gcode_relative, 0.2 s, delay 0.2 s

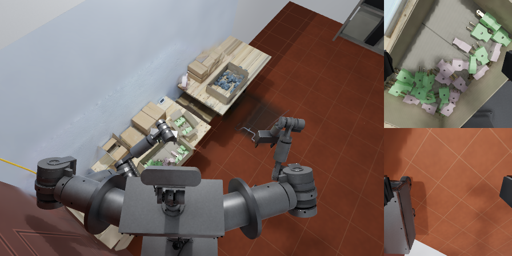R 404 -523 251, -2 2 -100, 4 -100 -2, 96. L 433 108 194, 8 -4 -100, -10 -99 3, 96. Camera -176 -45 1544, 47 -1 -88, 3 -100 2

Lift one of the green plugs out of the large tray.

T2 G91 G1 X-20.1 Y-15.6 Z-15.4 A0.7 B1.2 C-0.2 S95.9
